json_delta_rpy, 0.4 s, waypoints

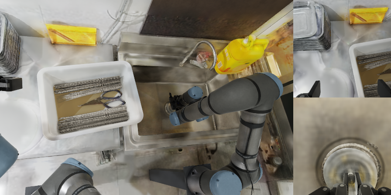R 462 -382 -222, 0 0 -100, 99 14 0, 13. L 375 424 416, 47 0 -88, -1 -100 -1, 88. Camera 146 196 955, 30 -30 -91, -10 -95 28

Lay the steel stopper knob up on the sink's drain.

{"right": {"position": {"x": 0.0, "y": 0.0, "z": -5.3}, "rotation": {"roll": 0.0, "pitch": -0.1, "yaw": 0.0}, "grip": 0.00}}
